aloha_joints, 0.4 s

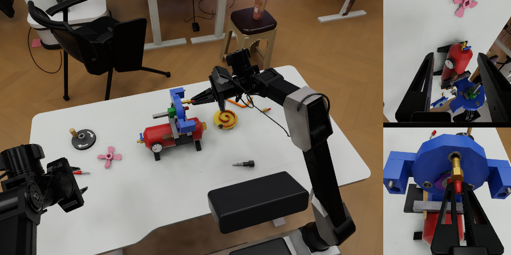R joints 17 134 -118 27 63 -46, 443 -43 204, 5 96 -26, 99 -3 11, 8. L joints 8 83 -73 51 -16 -93, 273 315 199, 50 -17 -85, 86 16 48, 46. Camera -51 109 805, 55 -16 -82, -27 -96 0
[0.146, 1.447, -1.280, 0.882, -0.281, -1.625, 0.48, 0.291, 2.337, -2.060, 0.472, 1.108, -0.802, 0.08]

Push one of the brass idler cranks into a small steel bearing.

[0.146, 1.447, -1.280, 0.882, -0.281, -1.625, 0.49, 0.305, 2.338, -2.056, 0.444, 1.098, -0.781, 0.00]
